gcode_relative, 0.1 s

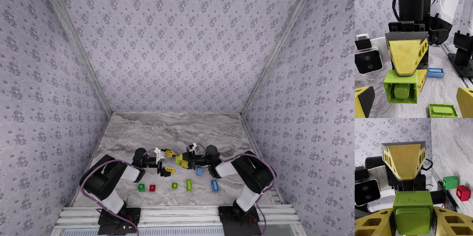R 229 5 147, -1 100 -6, -11 -6 -99, 31. L 219 29 151, 1 -100 -4, -100 -1 7, 81. Camera -119 37 875, 68 -3 -73, -2 -100 3

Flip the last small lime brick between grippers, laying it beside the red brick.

T1 G91 G1 X0.0 Y-0.3 Z0.0 A0.0 B0.0 C0.0 S20.1
T2 G91 G1 X-0.8 Y-1.6 Z-0.1 A-0.1 B-0.1 C0.1 S81.8
